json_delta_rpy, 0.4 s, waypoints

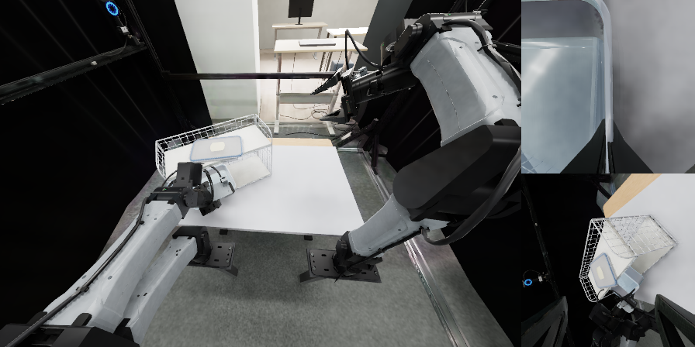R 351 -129 361, 35 77 -53, -23 -48 -84, 78. L 185 222 67, 51 -8 -86, -75 -54 -39, 2. Camera -90 7 570, 63 7 -77, 8 -100 -3

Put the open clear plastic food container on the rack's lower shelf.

{"right": {"position": {"x": -0.1, "y": 0.1, "z": 0.0}, "grip": 0.80}, "left": {"position": {"x": 5.2, "y": 7.6, "z": -15.7}, "rotation": {"roll": -0.5, "pitch": -0.2, "yaw": -5.5}, "grip": 0.00}}
